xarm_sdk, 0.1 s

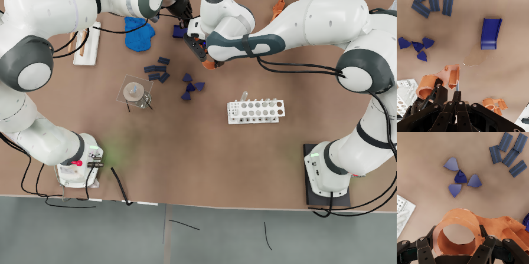R 391 -24 148, -2 -1 -100, 80 60 -2, 77. L 482 54 256, 6 -42 -90, 100 1 6, 1. Camera -185 8 1154, 25 1 -97, 3 -100 -1
right.set_servo_cartesian([390.8, -23.7, 148.3, -178.8, -0.5, 126.8])
right.set_gripper_position(737)
left.set_servo_cartesian([482.0, 53.8, 255.5, 176.1, 25.0, 88.8])
left.set_gripper_position(7)

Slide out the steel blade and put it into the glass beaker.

right.set_servo_cartesian([391.0, -24.6, 148.3, -178.8, -0.5, 126.9])
right.set_gripper_position(368)
left.set_servo_cartesian([480.3, 55.4, 256.5, 176.4, 24.9, 88.7])
left.set_gripper_position(4)
